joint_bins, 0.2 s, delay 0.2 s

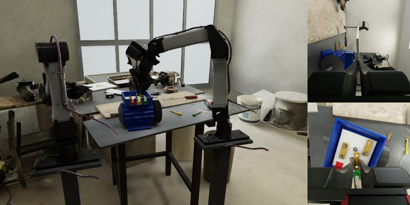R joints 56 96 81 -44 23 31, 260 -8 173, 59 19 -79, 32 -95 2, 15. L joints 13 98 30 66 64 -90, 352 221 188, 64 -77 -1, 2 1 100, 4. Camera -779 217 484, 91 -26 -32, -27 -96 0

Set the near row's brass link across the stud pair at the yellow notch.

130 136 136 117 135 147 0 128 128 128 128 128 128 0
